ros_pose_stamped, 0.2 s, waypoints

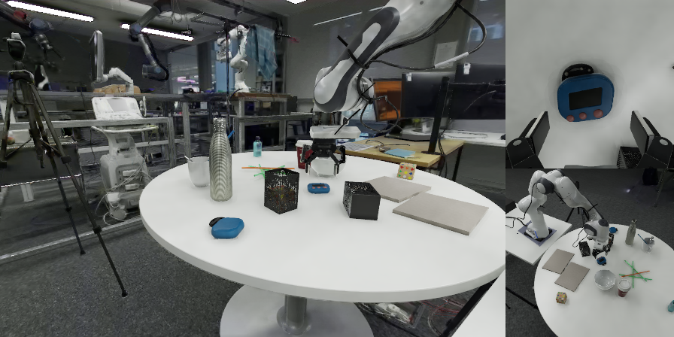R 632 -1 59, 0 0 -100, -60 -80 0, 87. Camera 71 625 300, 82 -51 -26, -53 -85 1
pose: {position: {x: 0.6317, y: -0.0013, z: 0.0591}, orientation: {x: 0.948, y: -0.318, z: 0.001, w: 0.001}}
gripper: {position: 0.0872}

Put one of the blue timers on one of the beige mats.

pose: {position: {x: 0.6344, y: -0.0002, z: 0.0546}, orientation: {x: 0.949, y: -0.315, z: 0.002, w: 0.002}}
gripper: {position: 0.0876}
